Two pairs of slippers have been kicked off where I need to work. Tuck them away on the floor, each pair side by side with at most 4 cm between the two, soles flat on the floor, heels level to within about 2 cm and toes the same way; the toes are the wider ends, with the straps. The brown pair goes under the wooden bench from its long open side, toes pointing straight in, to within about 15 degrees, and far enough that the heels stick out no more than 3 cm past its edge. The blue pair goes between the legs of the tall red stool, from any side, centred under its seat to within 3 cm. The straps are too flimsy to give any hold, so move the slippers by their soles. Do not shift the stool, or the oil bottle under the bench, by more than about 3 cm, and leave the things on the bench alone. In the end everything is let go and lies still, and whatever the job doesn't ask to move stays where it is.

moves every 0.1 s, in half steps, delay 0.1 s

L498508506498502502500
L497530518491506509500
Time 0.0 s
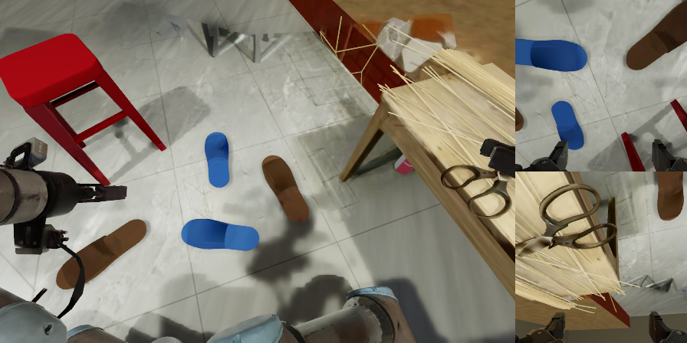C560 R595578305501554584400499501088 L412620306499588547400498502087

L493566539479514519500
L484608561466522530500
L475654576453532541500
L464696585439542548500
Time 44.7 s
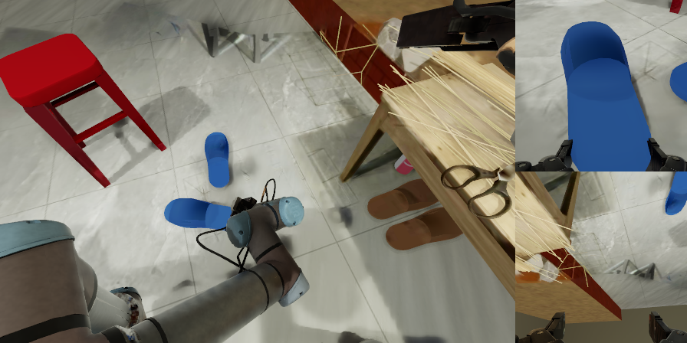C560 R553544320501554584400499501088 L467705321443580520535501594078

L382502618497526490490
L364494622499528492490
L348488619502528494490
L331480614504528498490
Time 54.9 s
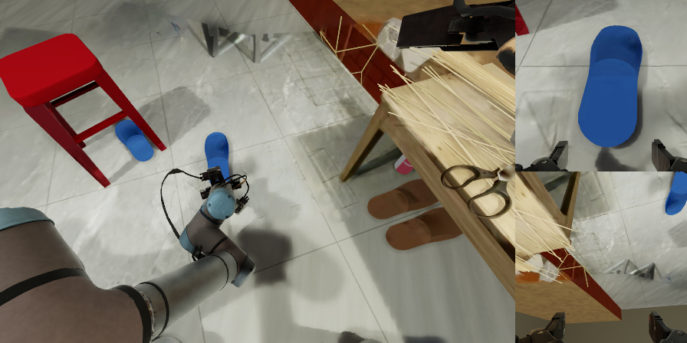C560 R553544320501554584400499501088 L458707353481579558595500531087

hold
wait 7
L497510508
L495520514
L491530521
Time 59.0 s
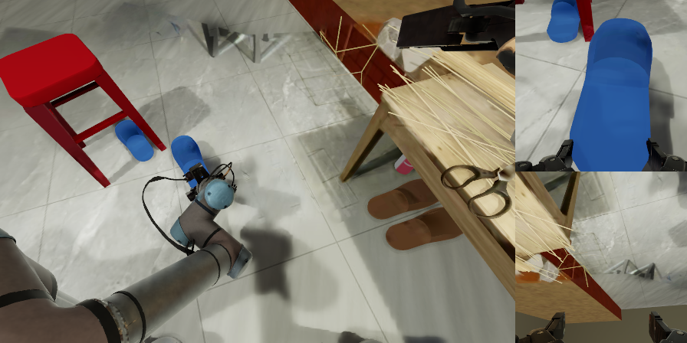C560 R553544320501554584400499501088 L438699349458577547575501566077

L421428427502442502490
L427432431502444502490
L436442442502452502490
L447452452502460502490
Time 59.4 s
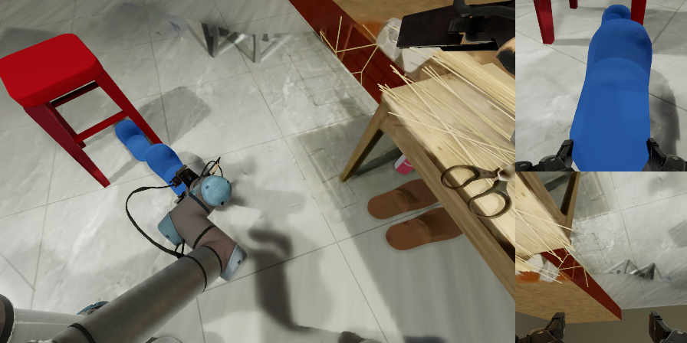C560 R553544320501554584400499501088 L429691341447577536557501582077

L461464465502472502490
L472474476502480502490
L483484485500488500490
L489490493500492500490
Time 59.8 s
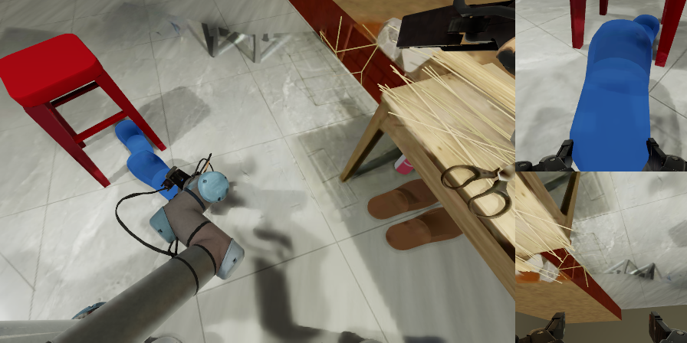C560 R553544320501554584400499501088 L424687336442576530547501588077

L494494496
L498496500
hold
hold
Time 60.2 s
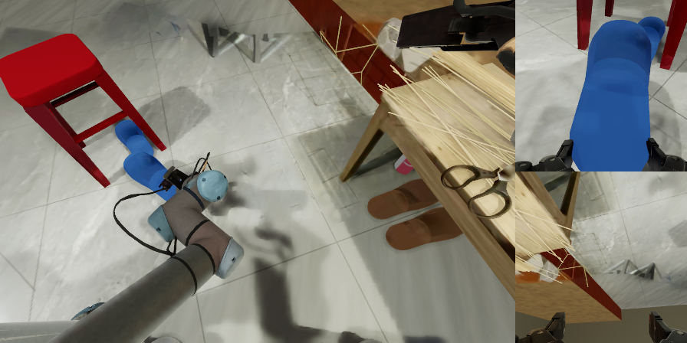C560 R553544320501554584400499501088 L423687336442576529546501589077

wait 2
L496500506
L487506519500502498490
L471512538498504496490
L450522560498506494490
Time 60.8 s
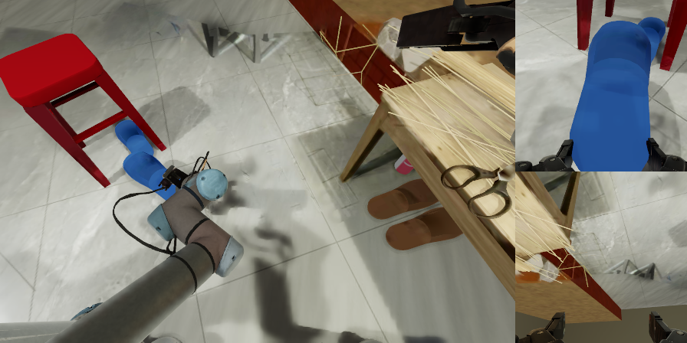C560 R553544320501554584400499501088 L423687337442576529546500589077

L427528581497508492490
L401534601497510490490
L373536613499512492490
L346538619502514494490
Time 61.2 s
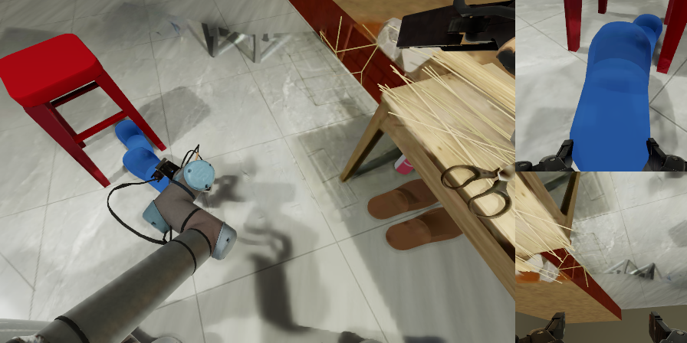C560 R553544320501554584400499501088 L413690347446579530549500587077

L322536617504516498490
L305534608506518502490
L294530594506518506490
L295526578507516508490
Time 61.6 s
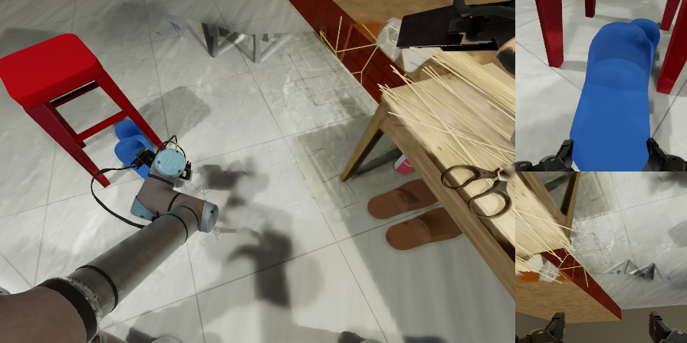C560 R553544320501554584400499501088 L392694361449579535554498584077

L308522559507514510490
L334518541507512510490
L376514527505508510490
L417508516504506506490
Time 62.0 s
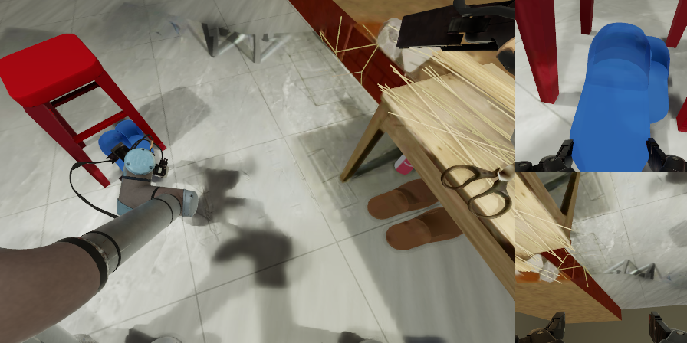C560 R553544320501554584400499501088 L370697368449576540559498581077

L452506507502504504490
L476504504
L488502501
L496502500
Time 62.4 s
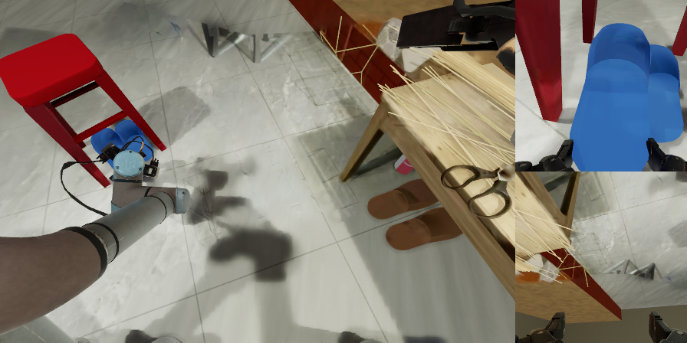C560 R553544320501554584400499501088 L364697369448575542560498580077

hold
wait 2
L492510505
L482518507
L475524512
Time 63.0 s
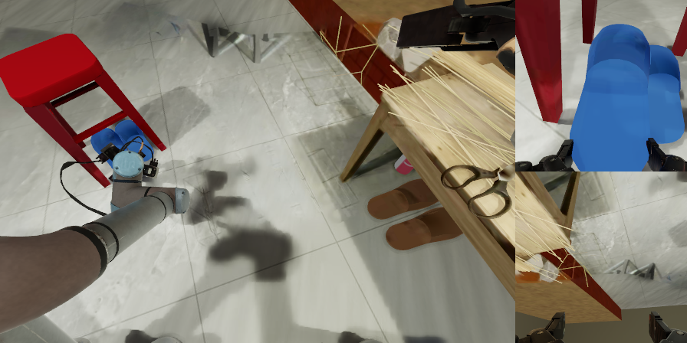C560 R553544320501554584400499501088 L364698370448575542561498580077

L473526512
L471528514
L469530514
L467532516500500502490
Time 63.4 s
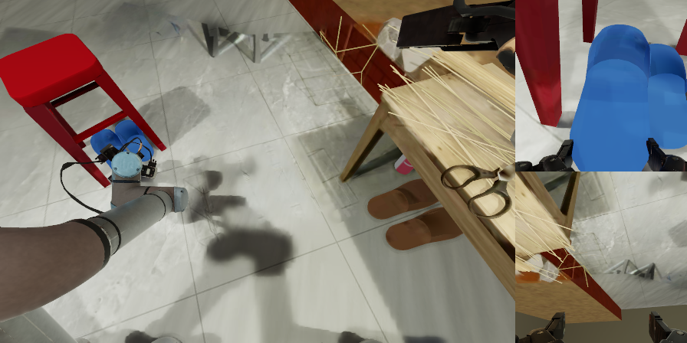C560 R553544320501554584400499501088 L360701371448575542561498580077

L469530514
L469530514
L469530514
L467532516
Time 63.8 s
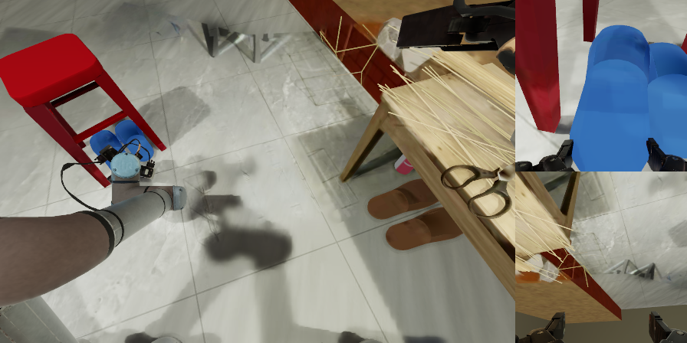C560 R553544320501554584400499501088 L357704373448574542561498580077

L469530514
L469530516
L469530516
L467532516502500502490
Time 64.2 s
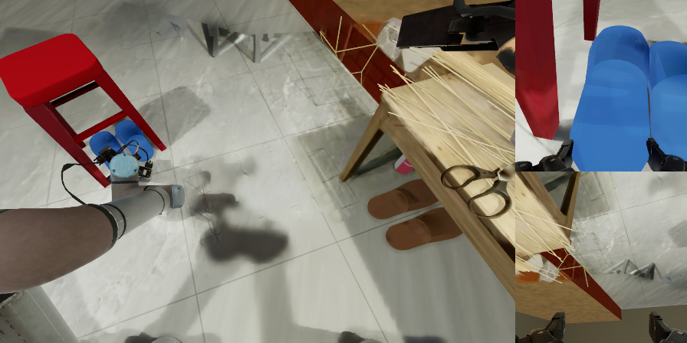C560 R553544320501554584400499501088 L353708375448574542561498580077

L469530514
L469530514
L469530514
L467532516
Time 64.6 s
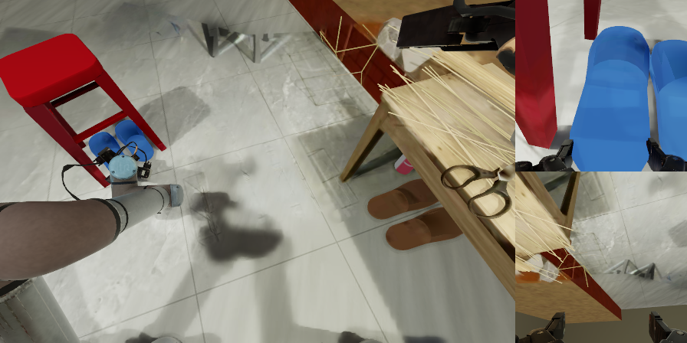C560 R553544320501554584400499501088 L349712377447574542561498580077

L473526514
L475526516
L479524515
L485518513
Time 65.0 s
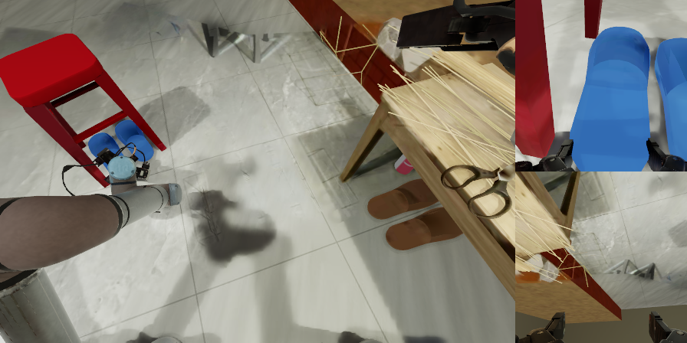C560 R553544320501554584400499501088 L346715378447573542561498580077

L491514509
L494508504500500500514
L496504502500500500510
L498502500500500500510
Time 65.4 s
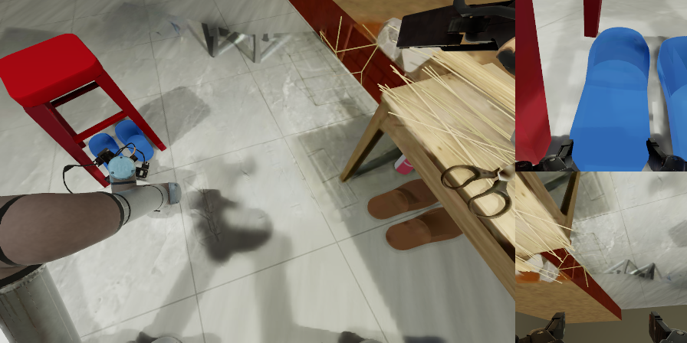C560 R553544320501554584400499501088 L345716380447573542561498580077

L498502500500500500510
L515482489500500500508
L531466478
L548446465
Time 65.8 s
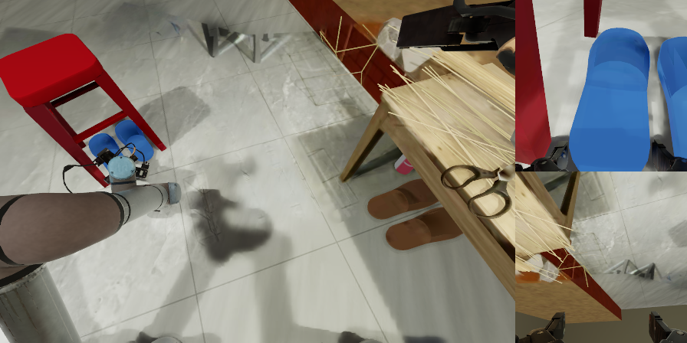C560 R553544320501554584400499501088 L345716379447573542560498580087

L559434458
L569422449
L574412445
L582400440
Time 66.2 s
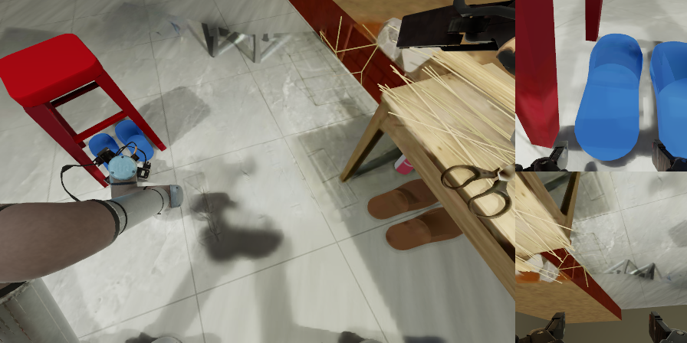C560 R553544320501554584400499501088 L352707374447573542560498580087

L588392436
L586392436
L584394436
L570410445
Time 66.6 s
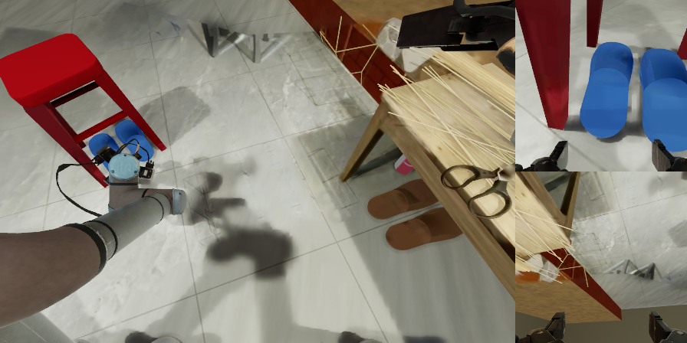C560 R553544320501554584400499501088 L362694367447573542560498580087

L559424454
L544444465
L532460474
L521476483
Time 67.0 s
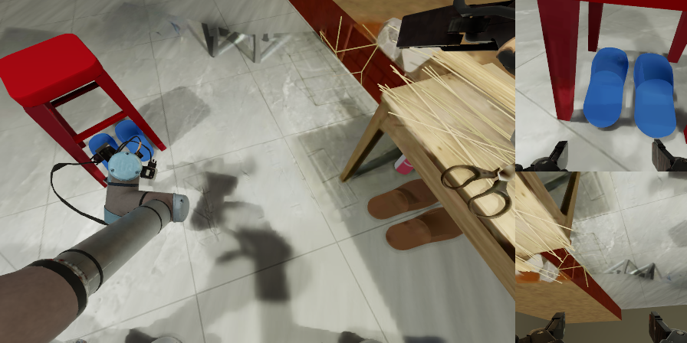C560 R553544320501554584400499501088 L369686362447573542560498580087

L513486489
L508494493
L504496496
L502498498
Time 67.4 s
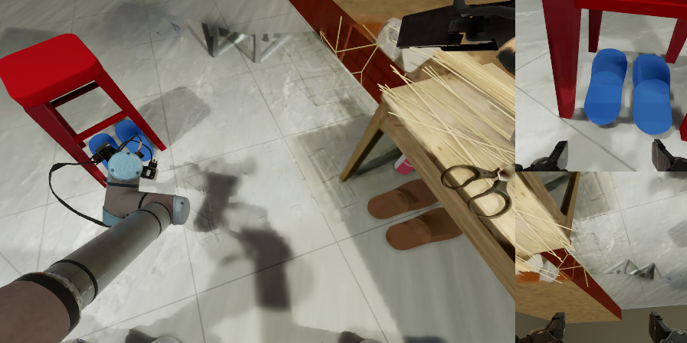C560 R553544320501554584400499501088 L370684361447573542560498580087

hold
hold
hold
hold
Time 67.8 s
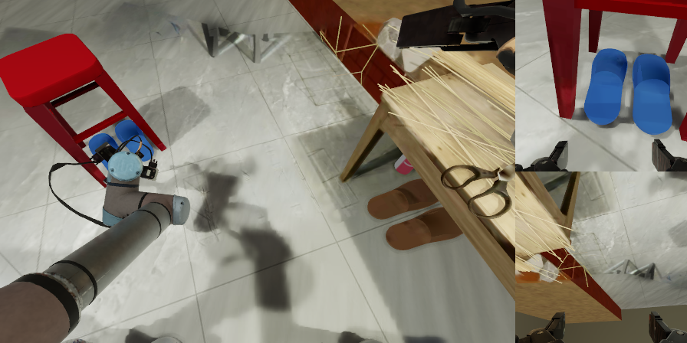C560 R553544320501554584400499501088 L370684361447573542560498580087

hold
hold
hold
hold
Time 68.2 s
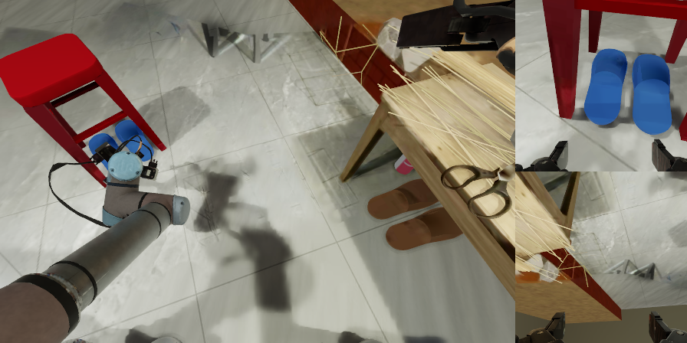C560 R553544320501554584400499501088 L371684360447573542561498580087

hold
hold
hold
hold
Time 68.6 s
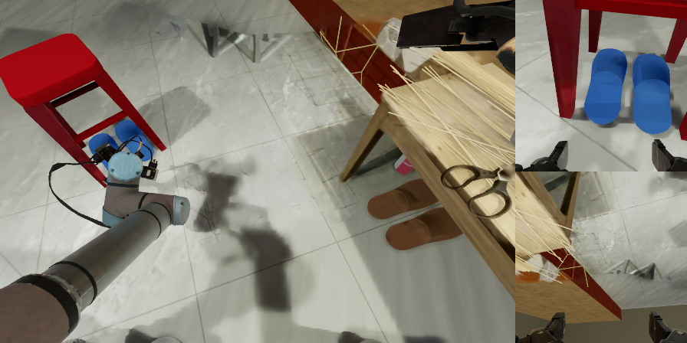C560 R553544320501554584400499501088 L371684360447573542561498580087

done
